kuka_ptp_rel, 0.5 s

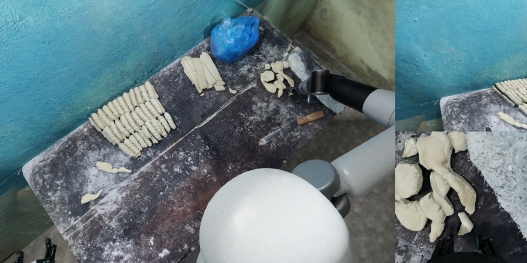R joints 43 107 -78 -94 132 25 -27, 286 -647 32, 30 -28 -91, -69 -73 0, 34. L joints 14 25 -53 -121 -17 47 -57, 395 432 249, 93 -25 -28, -26 -97 0, 69. Camera 133 59 1021, 27 -24 -93, -66 -75 0

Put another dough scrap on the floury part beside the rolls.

R: PTP_REL {A1 -0.35, A2 -1.91, A3 -0.48, A4 2.09, A5 -0.69, A6 -0.38, A7 0.73}
R: GRIP(34.4)
